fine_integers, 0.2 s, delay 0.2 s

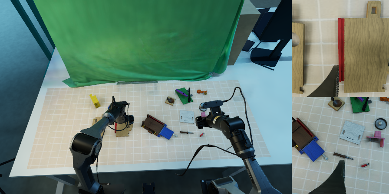R 270 -240 265, 56 11 -82, 20 -98 1, 77. L 360 185 62, 15 5 -99, 1 -100 -5, 90. Camera -112 33 1027, 56 0 -83, -2 -100 -2
27035,-23989,26518,-29341,-2935,-9204,7666,36045,18462,6240,-30870,-175,-2286,9036

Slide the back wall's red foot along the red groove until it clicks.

27028,-23967,26510,-29333,-2954,-9201,7676,40413,17830,7294,-30925,-393,-4305,9140
